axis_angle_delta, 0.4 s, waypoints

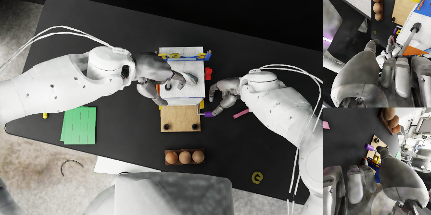R 432 -103 77, -59 15 -80, -80 -21 56, 52, tips -52 -65 200, -49 -128 201, -24 -78 96, -5 -82 91, 16 -87 80. L 401 59 261, -31 -46 -84, 89 -45 -8, 51, tips -50 65 199, -49 126 199, -25 77 99, -5 79 94, 14 83 85. Camera 245 48 1012, 15 4 -99, 24 -97 0

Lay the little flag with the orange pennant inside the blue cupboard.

right position: 0.0 0.0 0.0; rotation: 0.08 -0.49 -0.87 0.1; gripper: 5.4; thumb: 0.0 -0.1 0.0; index: 0.0 0.0 0.0; ring: 0.0 0.0 0.0
left position: 5.0 2.0 3.5; rotation: 0.38 -0.50 -0.78 28.3; gripper: 5.4; thumb: 0.0 0.1 0.0; index: 0.0 -0.1 0.0
